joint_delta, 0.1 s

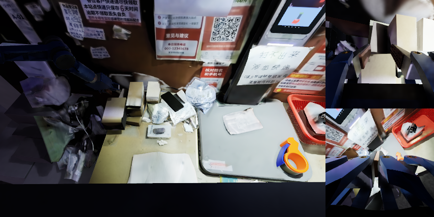R joints 99 -37 -144 -54 -144 -80, 248 -508 540, 57 -1 -82, -52 -78 -35, 0. L joints 13 43 -82 97 -41 126, 589 249 158, 41 -21 -89, -3 -98 22, 43. Torso joints 149. Base. Head 0 53. Camera 23 1 760, 60 -1 -80, -1 -100 0

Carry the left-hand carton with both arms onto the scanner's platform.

L517424455418513486501 B500500500 E500500
